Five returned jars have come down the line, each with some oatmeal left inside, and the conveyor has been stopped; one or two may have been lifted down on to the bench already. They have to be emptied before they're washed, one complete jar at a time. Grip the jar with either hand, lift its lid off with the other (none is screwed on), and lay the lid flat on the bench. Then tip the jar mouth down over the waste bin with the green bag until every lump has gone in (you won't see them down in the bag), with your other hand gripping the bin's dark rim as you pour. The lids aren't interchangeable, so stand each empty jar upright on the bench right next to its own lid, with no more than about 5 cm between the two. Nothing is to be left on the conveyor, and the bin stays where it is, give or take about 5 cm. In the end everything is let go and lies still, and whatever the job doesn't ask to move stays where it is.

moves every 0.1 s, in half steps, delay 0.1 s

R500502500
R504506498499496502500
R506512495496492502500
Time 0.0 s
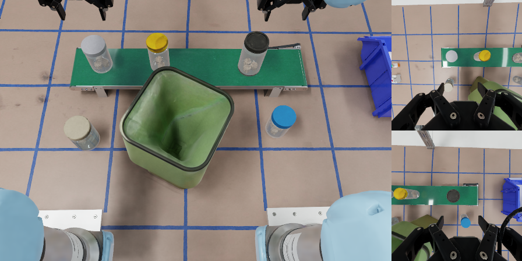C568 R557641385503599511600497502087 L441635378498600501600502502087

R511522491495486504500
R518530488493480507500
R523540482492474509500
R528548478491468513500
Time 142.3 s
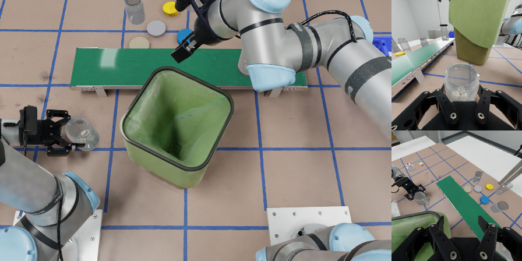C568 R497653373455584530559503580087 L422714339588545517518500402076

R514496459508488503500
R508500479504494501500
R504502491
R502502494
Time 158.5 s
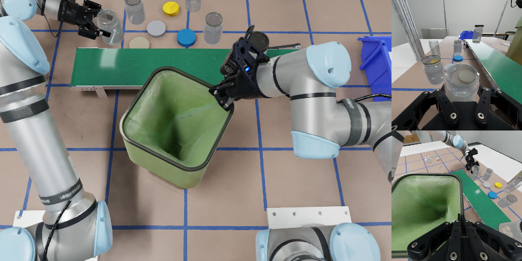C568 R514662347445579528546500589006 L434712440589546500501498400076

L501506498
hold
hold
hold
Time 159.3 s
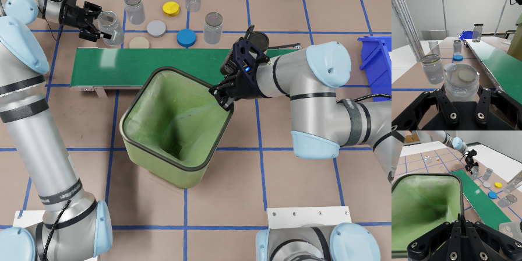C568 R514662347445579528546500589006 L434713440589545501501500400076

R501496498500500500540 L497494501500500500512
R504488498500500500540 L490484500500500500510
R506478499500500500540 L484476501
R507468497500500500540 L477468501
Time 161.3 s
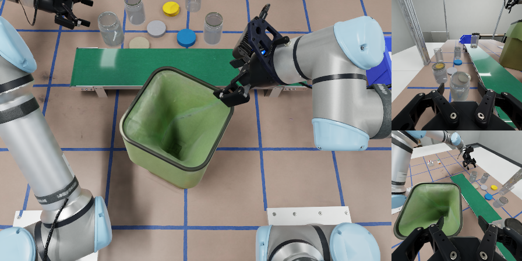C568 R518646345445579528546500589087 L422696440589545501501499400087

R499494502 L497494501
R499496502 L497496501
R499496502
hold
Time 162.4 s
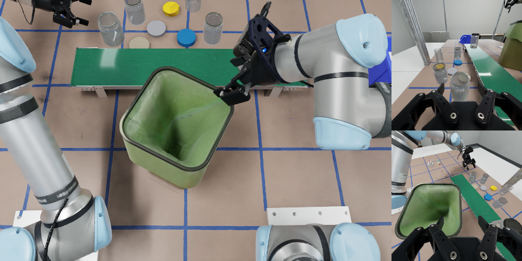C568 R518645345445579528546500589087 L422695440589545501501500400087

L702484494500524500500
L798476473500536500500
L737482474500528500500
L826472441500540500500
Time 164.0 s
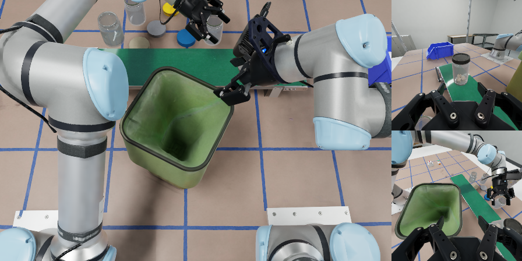C568 R518645345445579528546500589087 L532683409579546459454500411087

L547498467498506499500
L523500484
L513502492
L508504496
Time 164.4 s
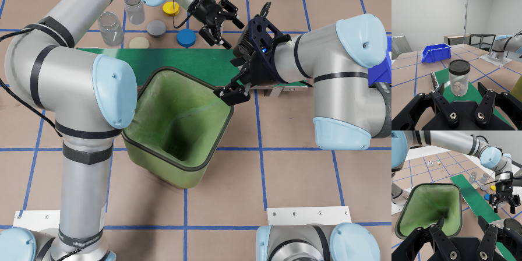C568 R518645345445579528546500589087 L540682403578545456451500413087

L504504498
L501504498
hold
hold
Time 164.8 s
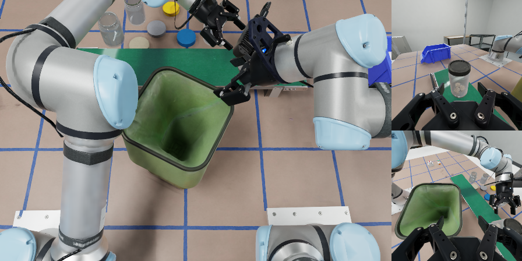C568 R518645345445579528546500589087 L541683403578545456451500413087

hold
L515510493
L553532476
L590550455
L601554446
L582544455
L556528468
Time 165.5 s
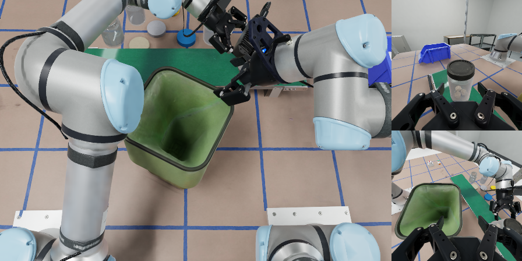C568 R518645345445579528546500589087 L549688399578545456451500413087

L531516483
L516508491
L508502496
hold
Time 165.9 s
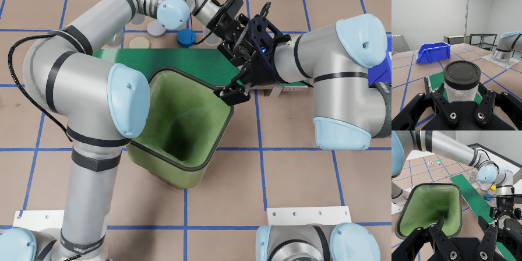C568 R518645345445579528546500589087 L554690396578545456451500413087

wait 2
L496498502
L496498502
L496498502
L496498502
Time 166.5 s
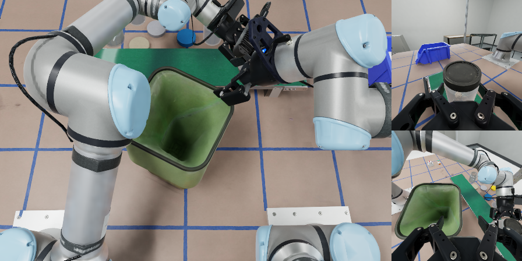C568 R518645345445579528546500589087 L555691396578545456451499413087

L498498503
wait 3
R506502512499500497500
R524510546497502491500
R552522594494502481500
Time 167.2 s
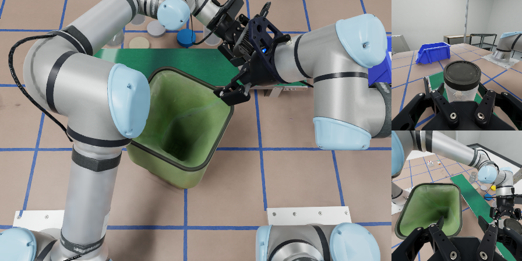C568 R518645346445579528546500589087 L554690396578545456451500413087

R584540649489500470500
R614562694483500461500
R640586723480496455500
R616574680483496464500
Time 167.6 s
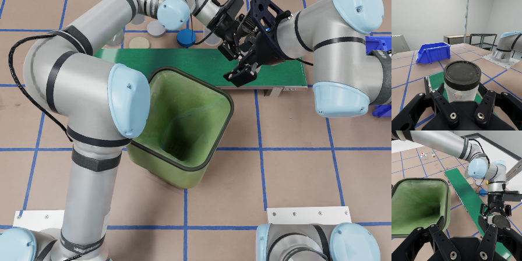C568 R527649361454585525546499589087 L554690396578545456451500413087

R625590682482494463500
R624600672481494465500
R621602659480494466500
R602590629483494471500
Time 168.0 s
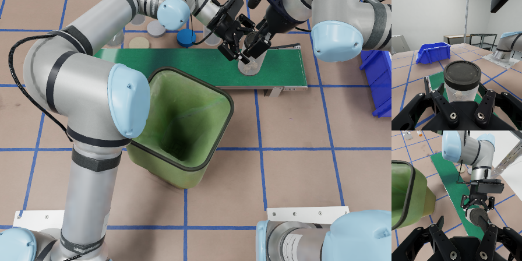C568 R542660383468593517544499590087 L554690396578545456451500413087

R572564589488496479500
R546540554494498488500
R525522527496498495500
R514510515
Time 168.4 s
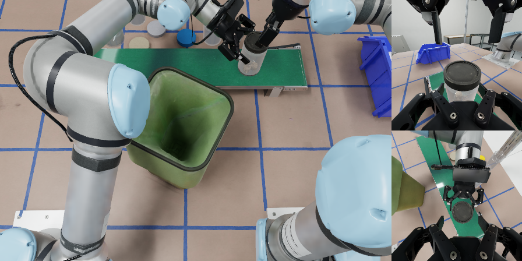C568 R551668396477597511542500591087 L555690396578545456451500413087

R507504507
R504502505
hold
hold
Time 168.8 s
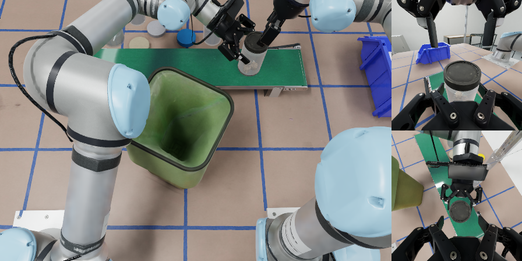C568 R552669397477597510542500591087 L555690396578545456451500413087

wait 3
R492522502
R480562508
R472584509
R474576506
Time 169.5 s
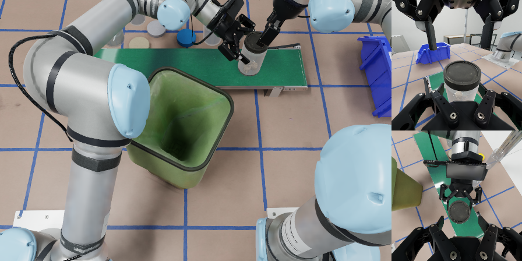C568 R552672398477597511542500591087 L555690396578545456451500413087

R481556504
R487534501
R494518498
R497510498
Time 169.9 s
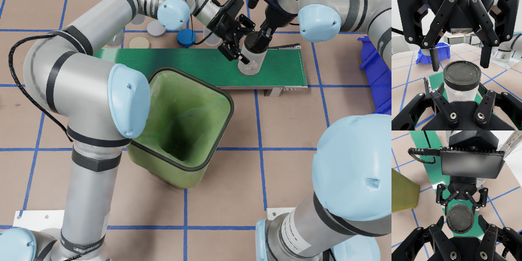C568 R550679399477597511542500591087 L555690396578545456451500413087

R498506499
hold
hold
hold
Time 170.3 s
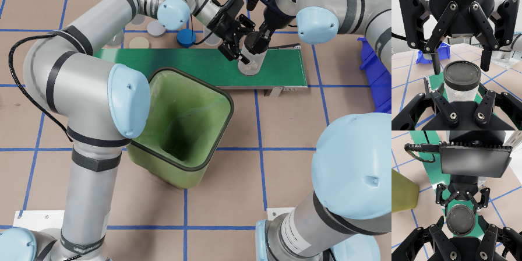C568 R549680398477597511542500591087 L555690396578545456451500413087

hold
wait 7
R500498500501500498460 L500500500500500500460
R500498500501500498460 L500500500500500500460
R500498500501500498460 L500500500500500500460
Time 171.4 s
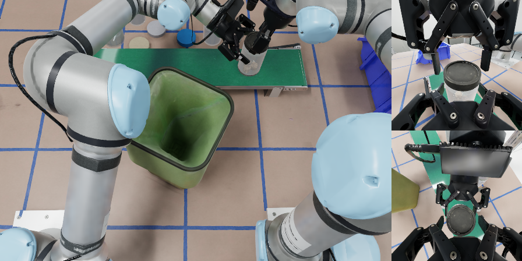C568 R549680398477597510542500591087 L555690396578545456451500413087

hold
R498500499500500500460 L500500500502500501460
R498500499500500500460 L500500500502500501460
R498502499499500502460 L500500500502500501460
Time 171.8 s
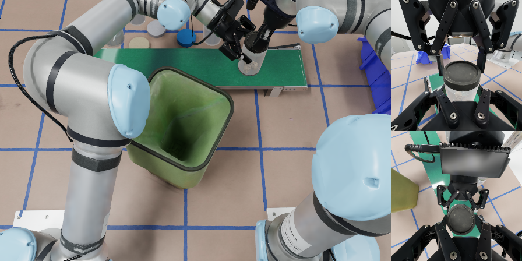C568 R549680399478597511542499591072 L555690396578545456451500413075

R498502499499500502460
R498482499
R499446497
R499428497
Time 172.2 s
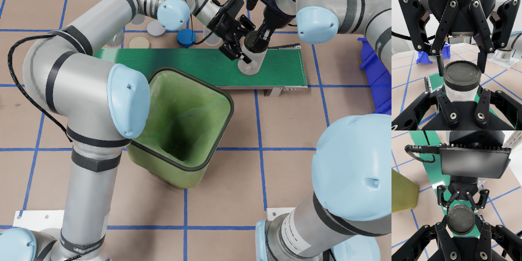C568 R549679398478597511542500591072 L554690396577546456451500413075

R498432499
R500450500
R502470501
R502484501
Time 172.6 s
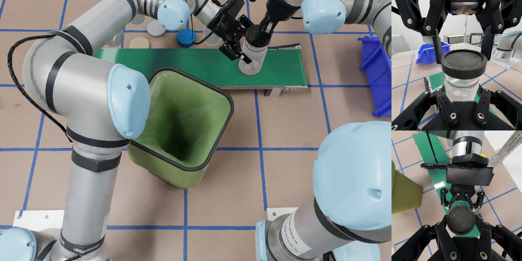C568 R549672398477597510542500591072 L555690396577546456451500413075

R502492501
hold
hold
R502506501
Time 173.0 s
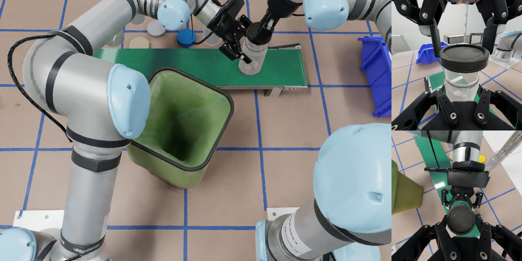C568 R549670398477597510542500591072 L555690396577546456451500413075

R501506498
R500506500
R501506498
R501506498
hold
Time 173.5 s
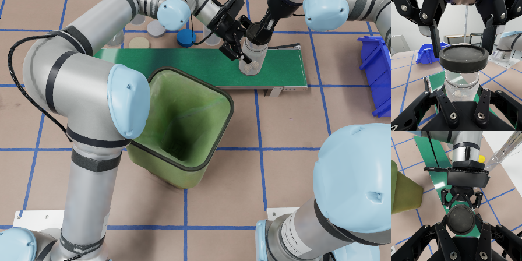C568 R549670398477597511542500591072 L555690396578546456451500413075

hold
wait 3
R504496491500504500490
R517490461503516502490
R536484420505532506490
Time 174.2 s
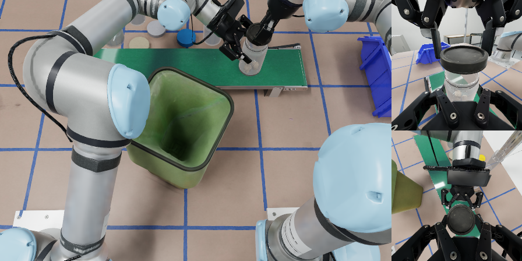C568 R549671398477597510542500591072 L555690396578546456451500413075

R551482374510548510490
R560490337514562515490
R558506314516570519490
R549522310516570519490
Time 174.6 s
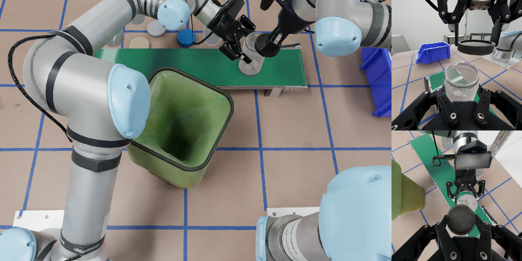C568 R555669385476596518557499582072 L555690396578546456451500413075

R536536328515564517490
R523536365513550514490
R513528411508534510490
R505518447505520506490
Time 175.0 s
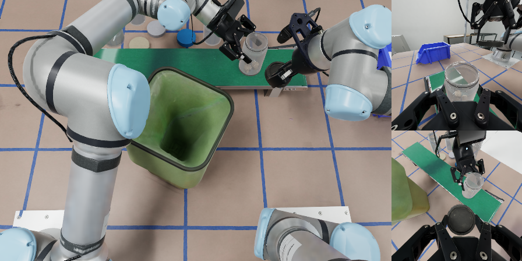C568 R560672364476592530577499564072 L555690396578546456451500413075

R502510472502512504490
R501504488502506501490
R499500494
hold
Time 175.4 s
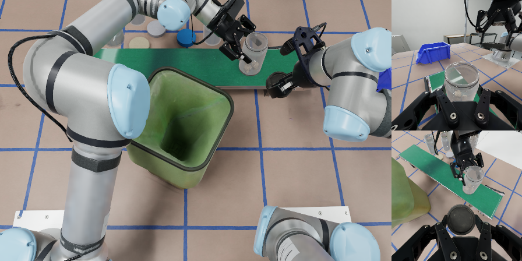C568 R561674360476592532581500559072 L555690396578546456451500413075

hold
R504514505
R512554518497498498490
R523612530492494494490
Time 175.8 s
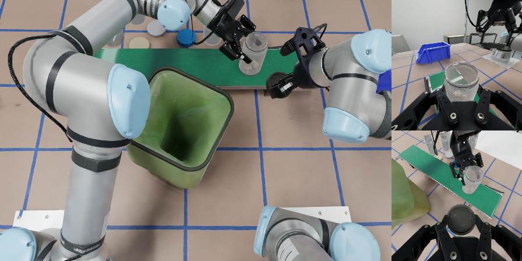C568 R561674360477591533581500558072 L555690396578546456451500413075

R534676536487492491490
R540730530485490487490
R541760514481490485490
R532708503486492488490
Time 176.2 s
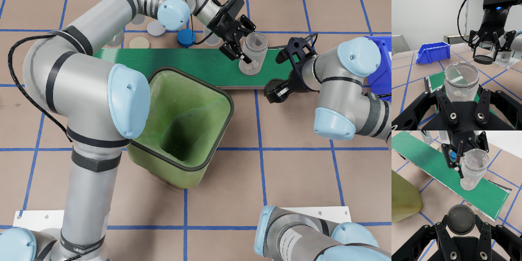C568 R564692364479593529580499560072 L555690396578546456451500413075

R526702484485492490490
R519676472487492491490
R513646470488492492490
R510604475492494494490
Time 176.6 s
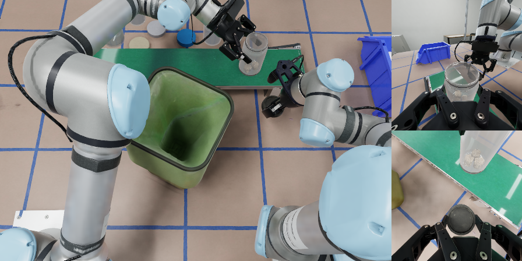C568 R568717363483596522578499563072 L555690396577546456451500413075

R504564483495496497490
R502534490
R501518496
R501508498
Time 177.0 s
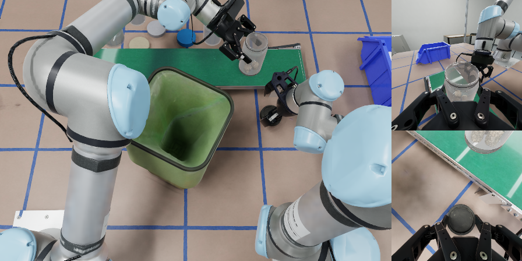C568 R569727360484597520577499564072 L555690396577546456451500413075

R500506500
hold
hold
hold
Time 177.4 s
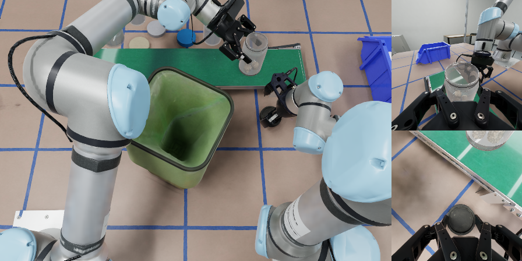C568 R569728360484597519576500564072 L555690396577546456451500413075

hold
R502496501500500500516
R502496501500500500516
R502494501500500500516
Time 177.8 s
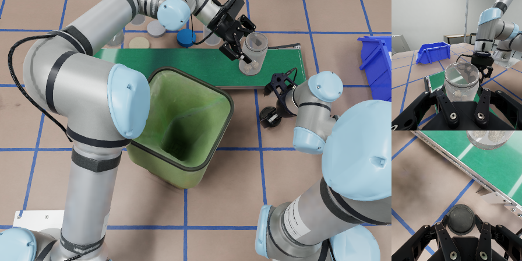C568 R569728360484597519576500565072 L555690396577546456451500413075

R500494500500500500516
R500482500500500500516
R500472500
R500462500
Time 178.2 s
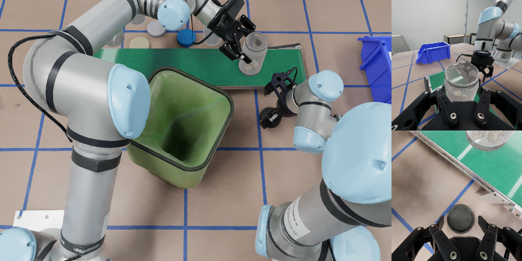C568 R569727360484597519576500565087 L555690396577546456451500413075

R500460500
R500468500
R500478500
R500488500
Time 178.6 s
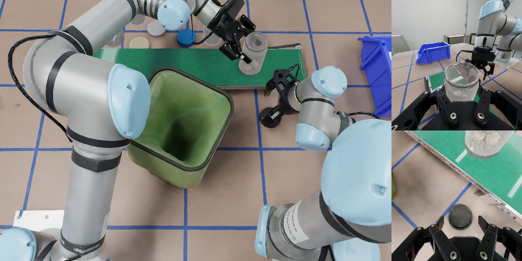C568 R569723360484597519576500565087 L555690396577546456451500413075

R500494500
hold
hold
hold
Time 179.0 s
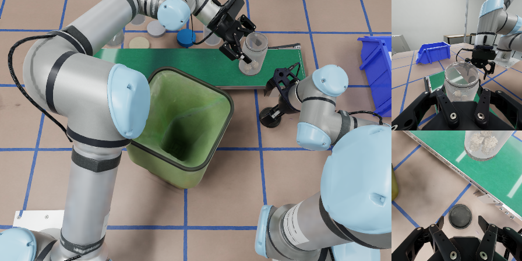C568 R569722360484597519576500565087 L555690396577546456451500413075

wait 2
R494486505502500501500
R473444518508500506500
R442382531518500513500
R404308536527498521500
R370240526537496528500
R389280516530496523500
